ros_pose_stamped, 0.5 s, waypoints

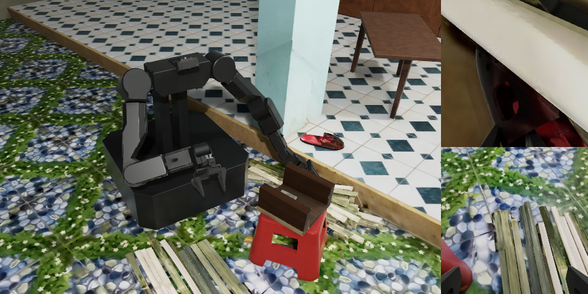R 569 -84 403, 82 -11 -57, -13 -99 0, 82. L 401 634 67, 46 65 -60, -28 -54 -79, 19. Base. Camera 1601 -651 1412, -71 41 -56, 50 87 0
right_pose: {position: {x: 0.5693, y: -0.0836, z: 0.4029}, orientation: {x: 0.884, y: -0.056, z: 0.463, w: 0.032}}
right_gripper: {position: 0.0822}
left_pose: {position: {x: 0.4009, y: 0.6338, z: 0.0667}, orientation: {x: -0.863, y: 0.238, z: -0.151, w: 0.418}}
left_gripper: {position: 0.0193}
base: {forward: 0.0000, left: 0.0000, turn_left: 0.000}

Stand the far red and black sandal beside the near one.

right_gripper: {position: 0.0835}
left_pose: {position: {x: 0.3625, y: 0.6257, z: 0.0970}, orientation: {x: -0.856, y: 0.273, z: -0.122, w: 0.422}}
left_gripper: {position: 0.0000}
